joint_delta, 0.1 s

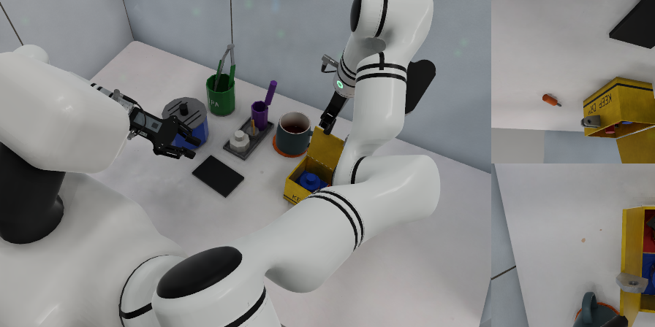R joints 67 94 -82 -61 43 99 119, 505 -163 242, 32 17 -93, -95 12 -30, 45. L joints -10 -86 110 93 68 53 79, 318 57 199, 24 -88 -41, 97 26 0, 27. Camera -61 -293 835, 51 30 -81, 51 -86 0

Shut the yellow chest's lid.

R505502500503498499504501 L500500500500500500500499
